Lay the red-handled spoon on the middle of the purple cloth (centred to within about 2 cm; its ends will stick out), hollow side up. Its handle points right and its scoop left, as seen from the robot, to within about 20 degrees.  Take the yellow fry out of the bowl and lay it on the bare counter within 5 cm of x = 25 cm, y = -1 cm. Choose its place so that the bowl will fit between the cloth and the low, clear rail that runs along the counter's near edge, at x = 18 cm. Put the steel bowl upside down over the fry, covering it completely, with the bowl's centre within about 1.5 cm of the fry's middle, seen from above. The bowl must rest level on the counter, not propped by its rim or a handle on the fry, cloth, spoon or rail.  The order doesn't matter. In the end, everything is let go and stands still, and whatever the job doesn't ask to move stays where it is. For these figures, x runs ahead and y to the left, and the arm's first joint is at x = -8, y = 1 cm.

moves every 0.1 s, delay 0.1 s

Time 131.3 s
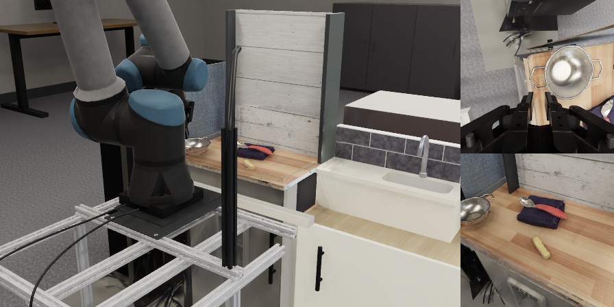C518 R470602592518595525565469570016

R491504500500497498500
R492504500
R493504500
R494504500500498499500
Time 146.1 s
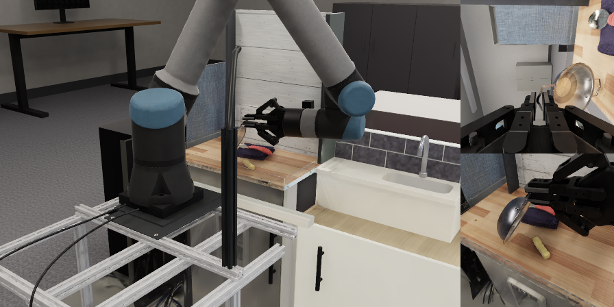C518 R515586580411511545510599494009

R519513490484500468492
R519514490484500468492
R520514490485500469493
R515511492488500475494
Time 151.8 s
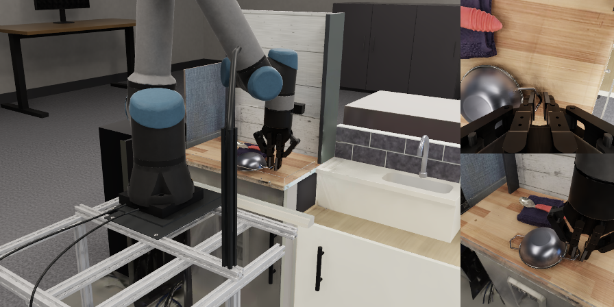C518 R534615571495600503589506455015

R501500500500500500495
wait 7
R500494499
R500488499
R501474499
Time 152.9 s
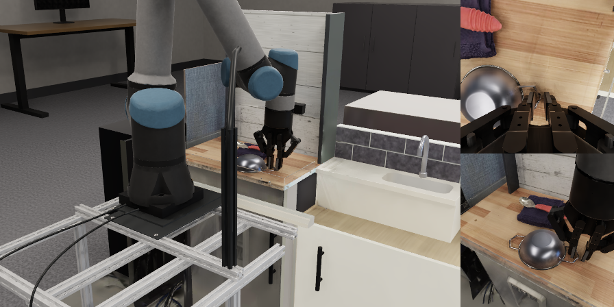C518 R534615571495600502589506455014

R502461499
R495446505500500499540
R487434511500500499540
R484443513500500499540
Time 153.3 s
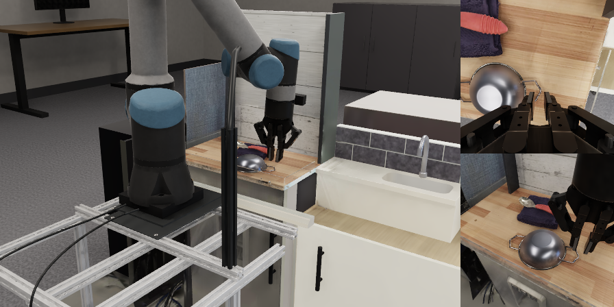C518 R534607571495600502589506455014

R483456514500500499540
R484470512500500500540
R486481511500500500540
R488487509500500500534
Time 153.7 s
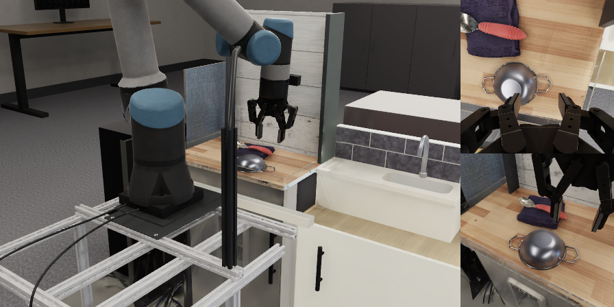C518 R530596574495600502589506455052

R490490508500500499531
R491492508500500499527
R492493507500500499516
R493494506
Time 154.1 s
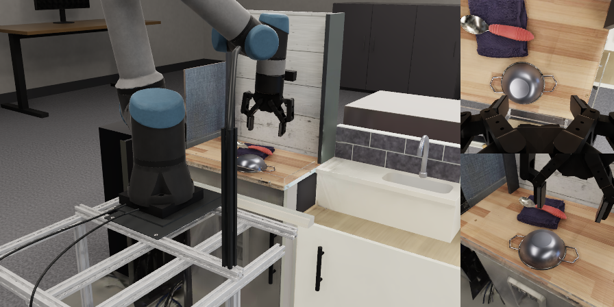C518 R528594576495600502589506455083

R494494506
R494495505
R495495505
R495495504
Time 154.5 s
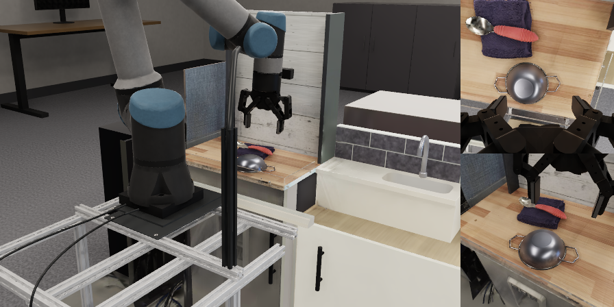C518 R526593577495600502589505455085

R496496504
R496496504
R497496504
R497496504
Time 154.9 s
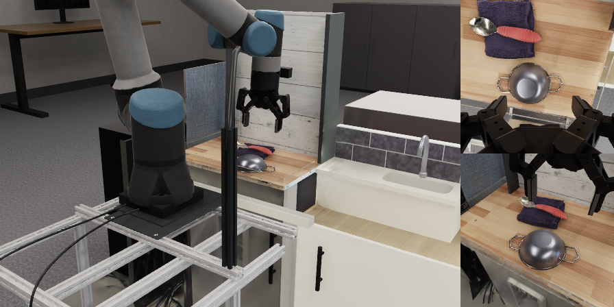C518 R525592578495600502589505455085

R497496503
R497496503
R497496503
R497496503
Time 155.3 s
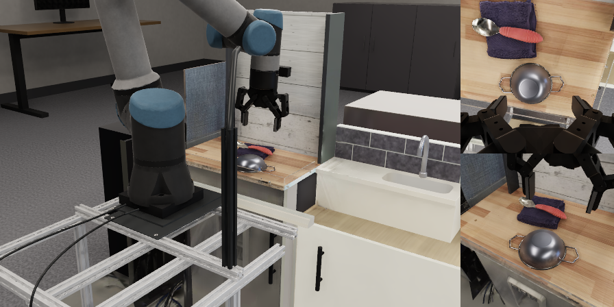C518 R524592578495600502589505455085

R497497503
R497497503
R497497503
R497497503
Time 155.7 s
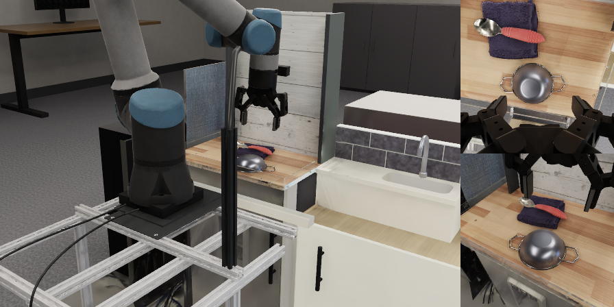C518 R524591579495600502589505455085

R498497503
R498497502
R499498502
R499498501
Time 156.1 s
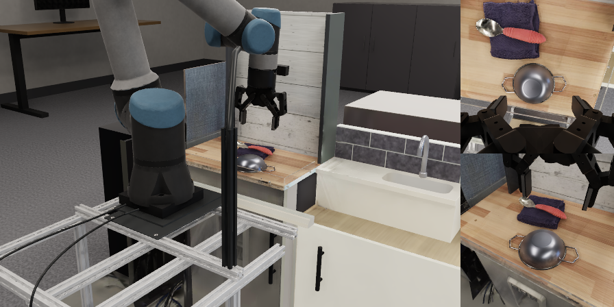C518 R523591579495600502589505455085

R500498501
R500498501
hold
hold
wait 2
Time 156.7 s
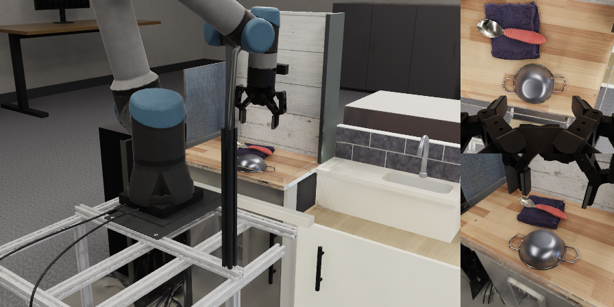C518 R523590579495600502589505455085

hold
hold
hold
hold
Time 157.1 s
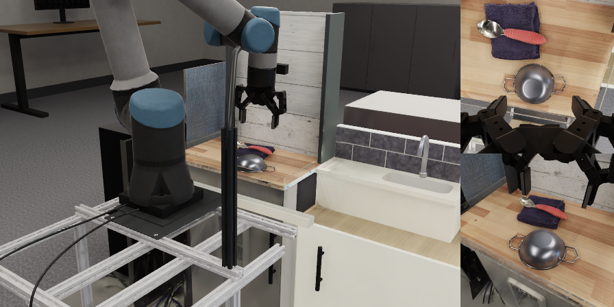C518 R523590579495600502589505455085

hold
hold
hold
hold
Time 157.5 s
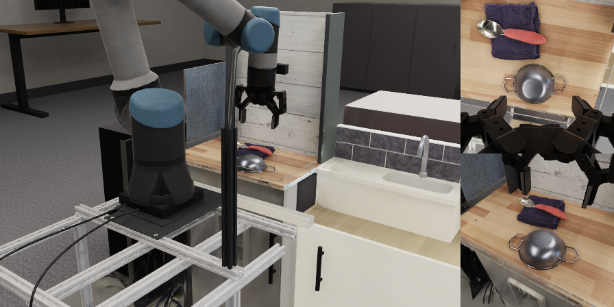C518 R523590579495600502589505455085

hold
hold
hold
hold
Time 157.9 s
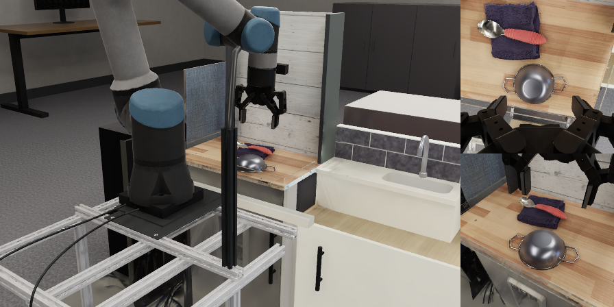C518 R523590579495600502589505455085

done
